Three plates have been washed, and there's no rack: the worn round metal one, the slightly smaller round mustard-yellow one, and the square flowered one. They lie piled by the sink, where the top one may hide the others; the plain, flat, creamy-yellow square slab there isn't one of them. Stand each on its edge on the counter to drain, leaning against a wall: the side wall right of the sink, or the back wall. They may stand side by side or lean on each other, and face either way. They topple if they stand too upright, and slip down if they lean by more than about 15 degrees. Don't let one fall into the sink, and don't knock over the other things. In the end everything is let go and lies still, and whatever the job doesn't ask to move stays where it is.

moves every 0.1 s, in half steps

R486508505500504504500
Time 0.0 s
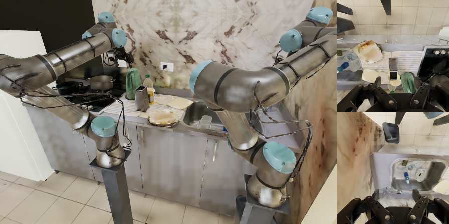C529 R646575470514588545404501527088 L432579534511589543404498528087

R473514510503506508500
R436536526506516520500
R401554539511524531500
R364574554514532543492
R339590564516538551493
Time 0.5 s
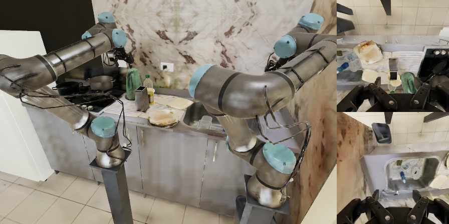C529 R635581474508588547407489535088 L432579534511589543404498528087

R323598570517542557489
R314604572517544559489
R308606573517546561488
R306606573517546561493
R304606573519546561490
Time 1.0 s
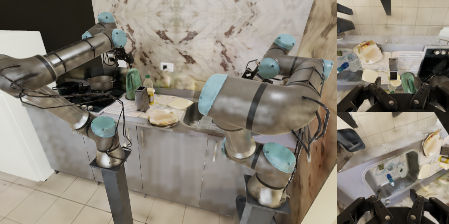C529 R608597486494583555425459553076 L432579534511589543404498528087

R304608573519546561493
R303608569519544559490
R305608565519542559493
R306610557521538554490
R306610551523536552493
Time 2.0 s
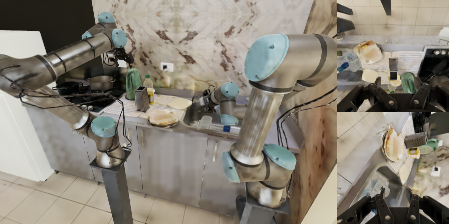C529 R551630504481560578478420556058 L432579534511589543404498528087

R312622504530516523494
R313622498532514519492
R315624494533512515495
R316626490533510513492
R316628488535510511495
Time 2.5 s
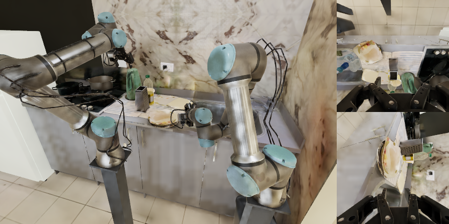C529 R523648505482545588489411544051 L432579534511589543404498528087

R324624485533508509493
R332620485533508509495
R362600486527506508495
R390580487521504506500
R429554490512502505500
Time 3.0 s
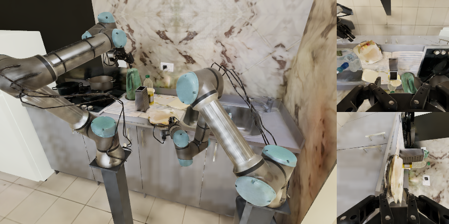C529 R501664503484530594494405530045 L432579534511589543404498528087

R457532494508502503500
R478518496
R488508499
R494504499
R496502498
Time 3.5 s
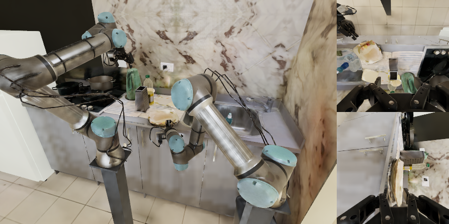C529 R497667503485528595495404527045 L432579534511589543404498528087

hold
hold
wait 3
R501500506498500500495
R499500510498500498495
R496504522498498498481
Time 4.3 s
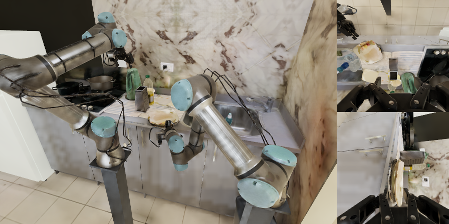C529 R496667503484528595496404527045 L432579534511589543404498528087

R495504535496498498481
R492504545498498500478
R490508549498498500481
R490508549498500500486
R492512547498500500495
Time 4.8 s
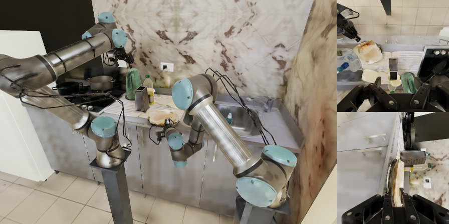C529 R495668509484529594495404528022 L432579534511589543404498528087

R493512539
R497510530
R498508520
R499506514
R501504508
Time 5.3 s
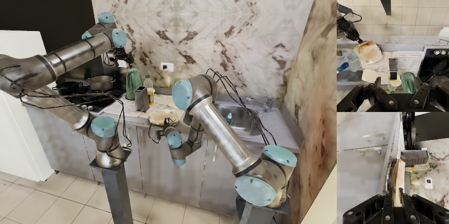C529 R494669513484529594495404529020 L432579534511589543404498528087

R501502506
R500502504
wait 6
R500500502
R500502504
R499504512
R498506518
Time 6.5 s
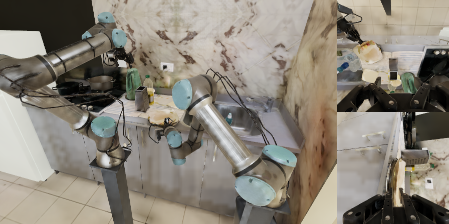C529 R494670514484530594495404529020 L432579534511589543404498528087

R496508524
R495510531
R495510533
R493512533
R494510527
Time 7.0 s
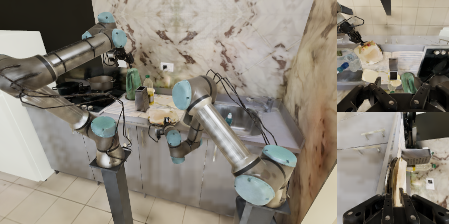C529 R493671518484530594495404529020 L432579534511589543404498528087

R496508520
R497504514500500500480
R499502508500500500480
R500502504500500500480
hold
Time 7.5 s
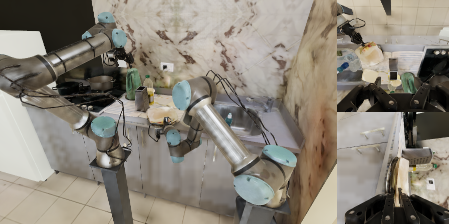C529 R493672521484530594495404529010 L432579534511589543404498528087

R500500502500500500486
R500500500500500500494
R500500500500500500494
R500500500500500500494
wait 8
R500502498
R500506496
R501508488
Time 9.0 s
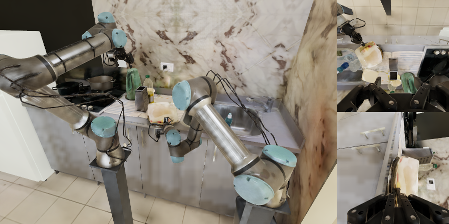C529 R493672521484530594495404529006 L432579534511589543404498528087

R504510478
R505510465
R506508457
R506500453498500498494
R506492453494500499494
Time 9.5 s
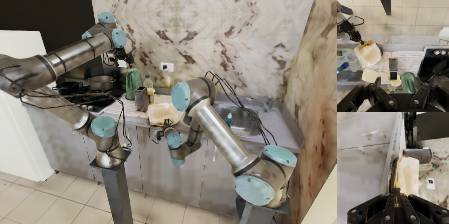C529 R494673516484530594495404529006 L432579534511589543404498528087

R508484451492500497494
R508478451490500499494
R508478449490500499494
R507480447492500499494
R506484453494500499494
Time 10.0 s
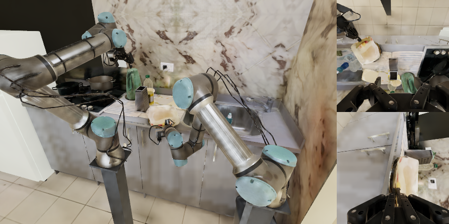C529 R495672510484534593494406533006 L432579534511589543404498528087

R505486461
R504490474496500500495
R503494484
R501496490
R499496494
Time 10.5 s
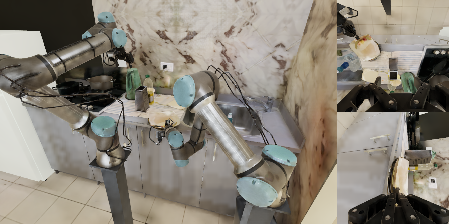C529 R496670505485536592494407536003 L432579534511589543404498528087

R498496496
R498498498
hold
hold
hold
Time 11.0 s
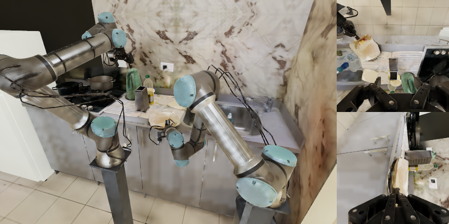C529 R496670505484536592494407536003 L432579534511589543404498528087

hold
R500496500
R500492500498500498497
R500482500492500497497
R500472502486500497497
R500456504476500496497
R503442506469500495497
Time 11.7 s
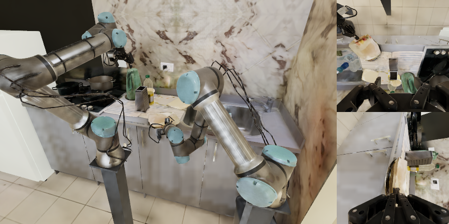C529 R495667505484542590493409541003 L432579534511589543404498528087

R503428510461500493497
R501418514457500492497
R502408518451500492497
R504402522449500490497
R505392530445498491497
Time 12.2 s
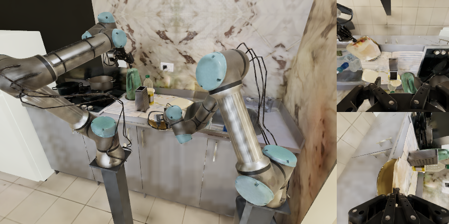C529 R495655507486562578489421560003 L432579534511589543404498528087

R507386536443494489497
R512380543443492489497
R514376549441488487497
R517372557440484485497
R518368563440480485497
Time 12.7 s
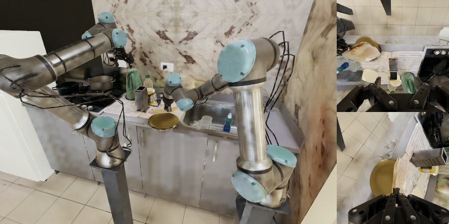C529 R496638514488583555480444580003 L432579534511589543404498528087

R518372563444480485497
R517378561449480486497
R516400549459484490497
R513422537467486493497
R510452525477492494497
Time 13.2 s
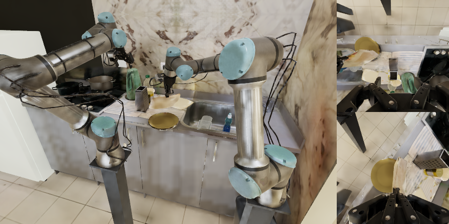C529 R497622522490594532469467589003 L432579534511589543404498528087

R507472515488494497497
R505486510494498499497
R503496506
R503500506
R502502504
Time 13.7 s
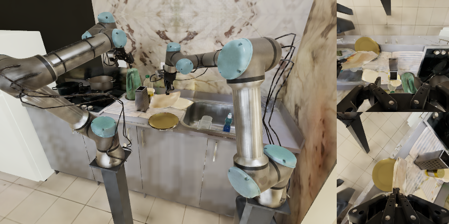C529 R498619523490596528468471590003 L432579534511589543404498528087

R502502504
hold
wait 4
R510498499498498498497
R522498498498496498497
R556494495494490495497
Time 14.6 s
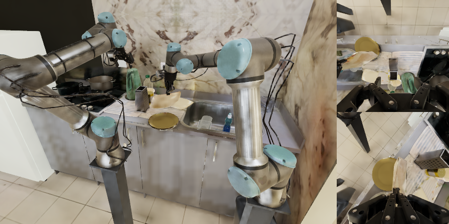C529 R499619524490596527467471590003 L432579534511589543404498528087

R586490493491486493497
R630486489485480491497
R665482486481476488497
R695480483479470486497
R713478481477468486497
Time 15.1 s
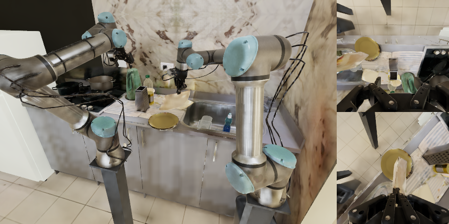C529 R516618523493598520458479588003 L432579534511589543404498528087

R723476481477466484497
R729476480475466484497
R731478478475466484497
R733482476475466484497
R733486474477466484497
